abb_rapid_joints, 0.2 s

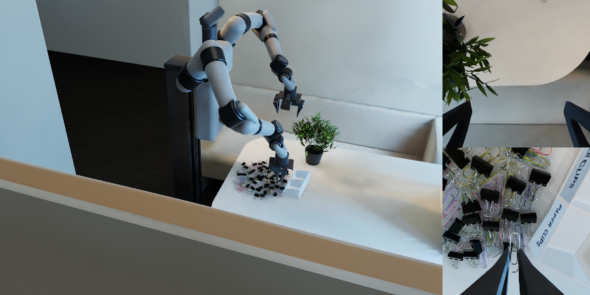R joints -51 37 -89 -101 -3 48 -42, 384 -108 64, -2 -1 -100, 98 18 -2, 9. L joints -53 74 -75 -141 -8 59 -58, 341 192 224, -2 2 -100, -100 -3 2, 89. Torso joints 680. Base. Camera 642 -1595 1248, -27 78 -56, 94 33 0
T_ROB_R: MoveAbsJ [-51.2,37.1,-88.8,-101.0,-2.9,47.5,-41.9], vmax, fine, tool0;
T_ROB_R: g_MoveTo 8.8;
T_ROB_L: MoveAbsJ [-53.1,73.7,-74.9,-141.2,-7.6,59.1,-58.2], vmax, fine, tool0;
T_ROB_L: g_MoveTo 89.2;
Set_torso [680.0];
Set_base [0.0,0.0,0.0];

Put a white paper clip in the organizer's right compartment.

T_ROB_R: MoveAbsJ [-53.1,34.6,-88.8,-94.6,-6.6,39.2,-46.5], vmax, fine, tool0;
T_ROB_R: g_MoveTo 7.1;
Set_base [-0.3,-0.1,0.0];
